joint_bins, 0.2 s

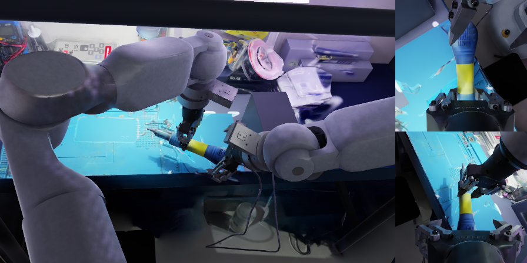R joints 34 63 -89 119 105 -39 45, 473 4 128, 56 22 -80, 79 -45 42, 102. L joints -23 -67 77 -73 -13 21 73, 534 60 69, -2 -3 -100, -87 50 0, 35. Camera -4 212 864, 58 -19 -80, -12 -98 14

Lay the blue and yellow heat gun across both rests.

126 130 127 123 124 129 125 200 128 128 128 128 128 128 128 1
